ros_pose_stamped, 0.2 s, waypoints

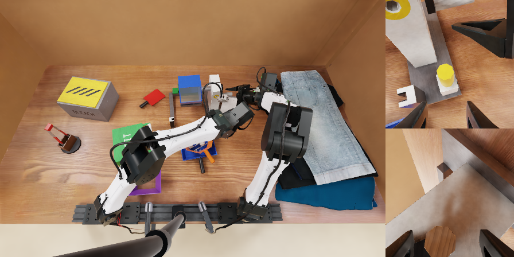R 487 -215 102, 50 71 -49, -65 -6 -75, 53. L 366 -180 116, 69 -10 -72, -17 -99 -2, 33. Camera -48 -50 805, 46 0 -89, 0 -100 0
right_pose: {position: {x: 0.4866, y: -0.2149, z: 0.1023}, orientation: {x: -0.729, y: 0.463, z: -0.021, w: 0.504}}
right_gripper: {position: 0.0531}
left_pose: {position: {x: 0.3656, y: -0.1803, z: 0.1157}, orientation: {x: 0.923, y: -0.084, z: 0.374, w: 0.021}}
left_gripper: {position: 0.0332}

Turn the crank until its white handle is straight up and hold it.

right_pose: {position: {x: 0.4918, y: -0.2167, z: 0.1036}, orientation: {x: -0.730, y: 0.464, z: -0.028, w: 0.502}}
right_gripper: {position: 0.0542}
left_pose: {position: {x: 0.3648, y: -0.1813, z: 0.1144}, orientation: {x: 0.924, y: -0.084, z: 0.373, w: 0.023}}
left_gripper: {position: 0.0337}
